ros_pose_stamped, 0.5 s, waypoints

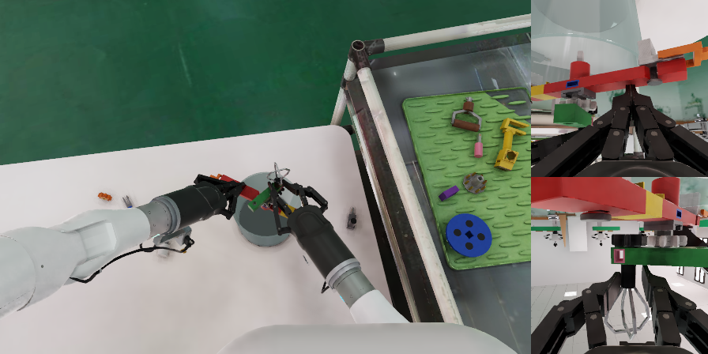R 579 -25 196, 83 49 -26, -51 86 1, 23. L 593 57 155, 51 -51 -69, 73 69 3, 0. Camera 235 -3 1037, 40 1 -92, 2 -100 0
right_pose: {position: {x: 0.5793, y: -0.0252, z: 0.1964}, orientation: {x: -0.206, y: 0.765, z: 0.165, w: 0.587}}
right_gripper: {position: 0.0231}
left_pose: {position: {x: 0.5925, y: 0.0573, z: 0.1548}, orientation: {x: 0.369, y: 0.841, z: -0.143, w: 0.368}}
left_gripper: {position: 0.0000}

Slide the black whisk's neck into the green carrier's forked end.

right_pose: {position: {x: 0.5714, y: -0.0303, z: 0.1999}, orientation: {x: -0.205, y: 0.767, z: 0.158, w: 0.586}}
right_gripper: {position: 0.0253}
left_pose: {position: {x: 0.5910, y: 0.0587, z: 0.1594}, orientation: {x: 0.371, y: 0.840, z: -0.142, w: 0.369}}
